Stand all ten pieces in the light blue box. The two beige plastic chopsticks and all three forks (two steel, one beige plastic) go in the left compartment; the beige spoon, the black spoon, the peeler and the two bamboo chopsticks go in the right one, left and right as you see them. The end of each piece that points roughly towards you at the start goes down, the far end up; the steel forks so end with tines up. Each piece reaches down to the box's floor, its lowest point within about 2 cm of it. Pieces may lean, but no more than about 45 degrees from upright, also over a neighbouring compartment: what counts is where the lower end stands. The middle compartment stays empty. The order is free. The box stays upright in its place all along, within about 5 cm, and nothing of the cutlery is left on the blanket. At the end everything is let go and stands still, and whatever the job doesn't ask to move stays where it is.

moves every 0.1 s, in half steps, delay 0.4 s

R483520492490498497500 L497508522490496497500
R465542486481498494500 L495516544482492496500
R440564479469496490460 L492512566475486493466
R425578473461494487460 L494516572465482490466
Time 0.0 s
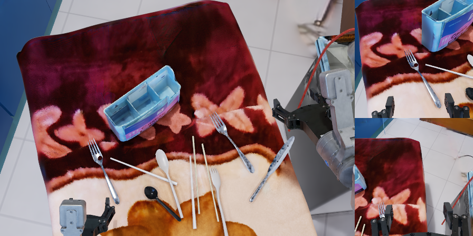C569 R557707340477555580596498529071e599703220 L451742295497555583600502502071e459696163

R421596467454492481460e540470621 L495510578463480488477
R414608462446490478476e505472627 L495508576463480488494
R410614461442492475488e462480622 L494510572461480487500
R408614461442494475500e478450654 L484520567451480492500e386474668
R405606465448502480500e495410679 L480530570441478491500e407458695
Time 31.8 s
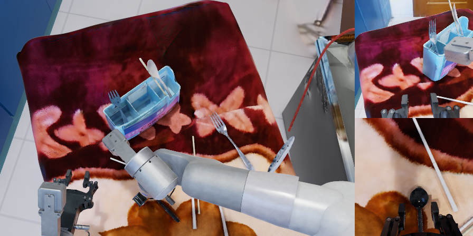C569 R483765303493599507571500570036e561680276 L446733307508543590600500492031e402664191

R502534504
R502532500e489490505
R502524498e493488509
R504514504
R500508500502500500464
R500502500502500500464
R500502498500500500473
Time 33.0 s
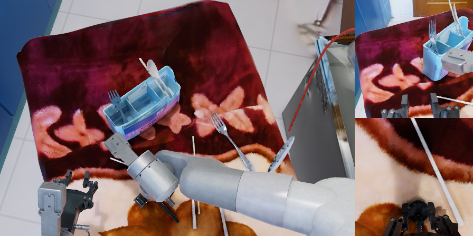C569 R483772304492599508572500570027e560679277 L446733307508543590600500492031e402664191

R498450504e516476522
R498466504e510478519
R501486510
R504500504
hold
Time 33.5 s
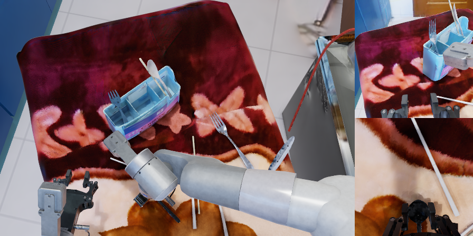C569 R483767303493600507572500570027e561678278 L446733307508543590600500492031e402664191

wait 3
R504486533507502505490
R509470561515502510490
R514450590528506519490
R516436603535508524490
R523432599539510527490
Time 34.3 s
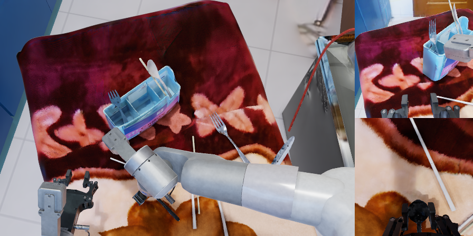C569 R483763306492599510572499570027e565675281 L446733307508543590600500492031e402664191

R521430593543510529490
R525436579543508529490
R528442570541508529490
R529448562541510529490
R529452560541510527490e552522472
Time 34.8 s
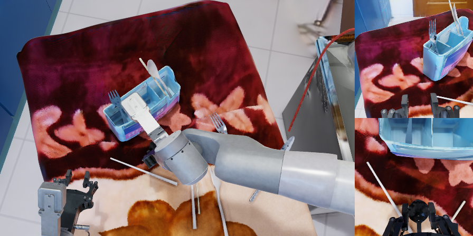C569 R487750329476589538577494564027e578672284 L446733307508543590600500492031e402664191

R528458556541508527490e540526470
R526460557541510529490
R519468563539510527490
R511476564535510524490
R486488555530508522490
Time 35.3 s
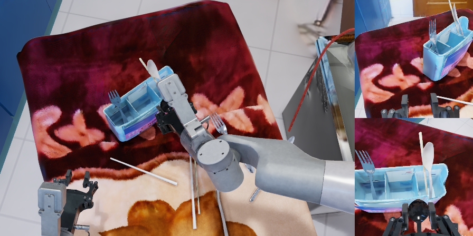C569 R493733349460557572584491554027e593674280 L446733307508543590600500492031e402664191

R464498546526506517490
R460528530515504510490
R469554521507502505490
R487570505e445534473
R499574494e457534469
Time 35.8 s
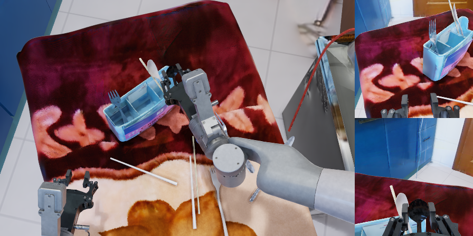C569 R493724366458517589590495544027e589680276 L446733307508543590600500492031e402664191

R507564493
R503548494
R500524496498500500514
R498508496498500500508
R500500500500500502507
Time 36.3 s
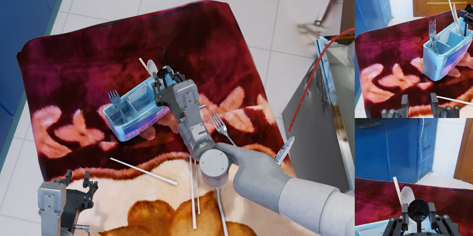C569 R489737368458512590590495543027e576687272 L446733307508543590600500492031e402664191

hold
hold
R498502498
hold
hold
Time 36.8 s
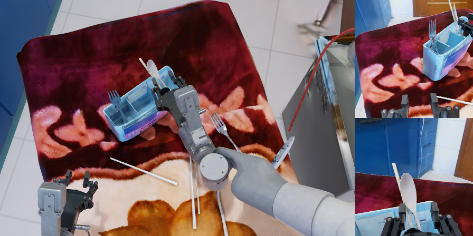C569 R490741368458513590590495543035e573688270 L446733307508543590600500492031e402664191

hold
hold
R511494473494500497500
R524486448491500495500
R540490436474498485500
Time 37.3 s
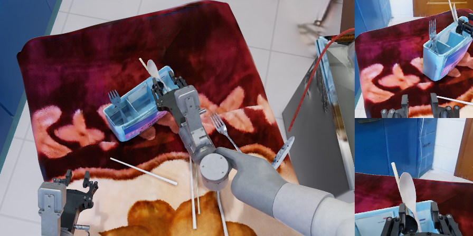C569 R490742368458513590590495543035e575688270 L446733307508543590600500492031e402664191

R546500435458496477500
R552500454454494477500
R554506472454496477500
R554514488454496477500e537472510
R551518496454496477500e516476514
R552524502452498476500
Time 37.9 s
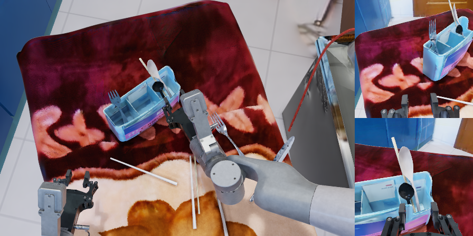C569 R498743354460540583589495545035e592684272 L446733307508543590600500492031e402664191

R551526508455498475500
R549528510455498475500
R549532508455498475500
R547534511460498477500
R543538511466498480500
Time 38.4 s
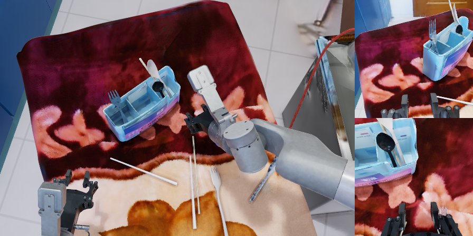C569 R511751349471580553586497551035e598676276 L446733307508543590600500492031e402664191

R532540506477500487500
R523538507487500490500
R514524504493500493500
R505506505
R504498504
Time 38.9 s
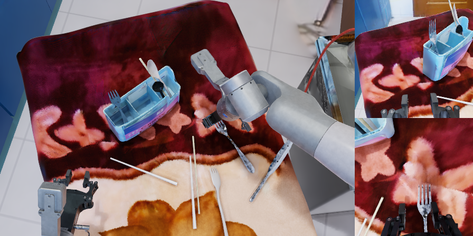C569 R522761349487597519584500554035e586670284 L446733307508543590600500492031e402664191

R504500502
R504500502
hold
hold
hold
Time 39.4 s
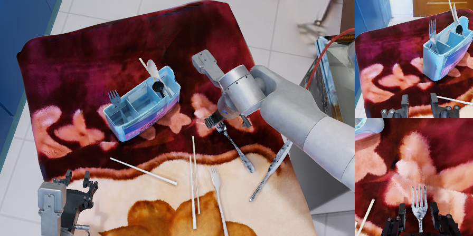C569 R524765349490598515584500554035e581669285 L446733307508543590600500492031e402664191

R500514502
R500528504
R500534502
R502532498
R500526496
R500518498
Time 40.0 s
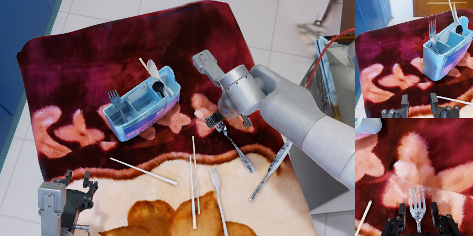C569 R525766350491598515584500554035e580669285 L446733307508543590600500492031e402664191

R498510498500500500465
R500506498500500500465
R498504498500500500476
R498502498500500500477
R500502498500500500477
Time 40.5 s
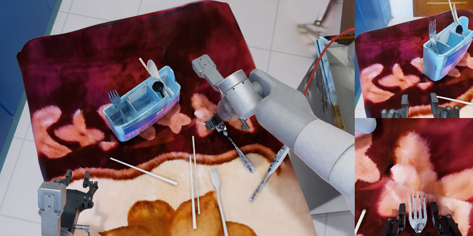C569 R525772350491598515584500554030e576671285 L446733307508543590600500492031e402664191

R500488498
R500474498
R500456502e529476511
R498446504e531470514
R503464508
R502488504
hold
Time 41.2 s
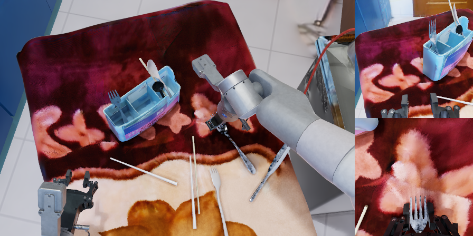C569 R525769349491599514584500554024e578670285 L446733307508543590600500492031e402664191

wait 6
R473476507507500505490
R448456514515500510490
R419428519524498519490
R411412518532498522490
R410400512537500524490
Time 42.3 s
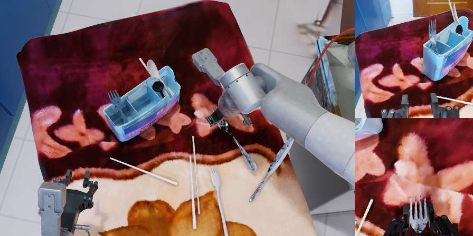C569 R524763350491598516584499554024e581667287 L446733307508543590600500492031e402664191

R413398502541498527490
R422398495545498529490
R427398487545498531490
R432406480545498529490
R436410476545498529490
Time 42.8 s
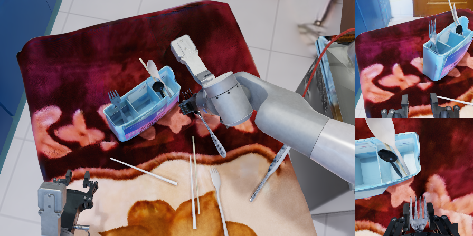C569 R504743355475588541584499554024e587667286 L446733307508543590600500492031e402664191

R439422469543498529490e503540474
R441428467543498529490e493544473
R436438464541498529490
R433444468543498529490
R434464478537498524490
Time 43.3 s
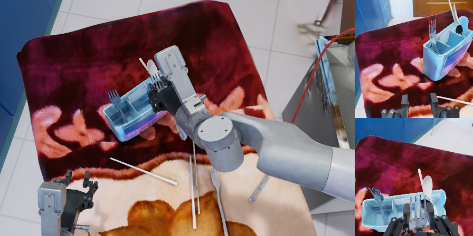C569 R485714352454548574584497554024e592672281 L446733307508543590600500492031e402664191

R439482489530498520490
R445510502522500515490
R448534510517500510490
R469562504508500503490
R490576499
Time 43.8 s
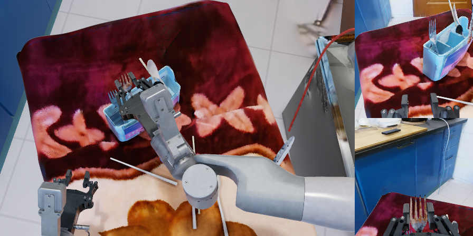C569 R471700347446510584584498555024e585680277 L446733307508543590600500492031e402664191

R501588494e476534463
R501588492e470536460
R505590495
R504584496
R501566494
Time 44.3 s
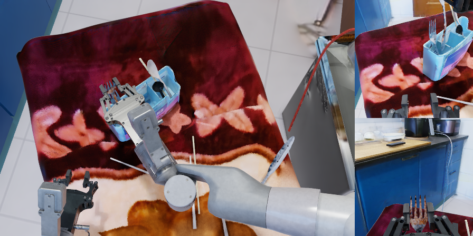C569 R463712348445498584584497555024e572686273 L446733307508543590600500492031e402664191

R499550492
R498524496500498500514
R498508496498498500510
R498500498500500502508
hold
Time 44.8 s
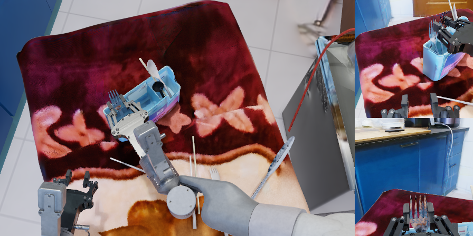C569 R464730348446498584584497554024e565691266 L446733307508543590600500492031e402664191

hold
hold
hold
hold
hold
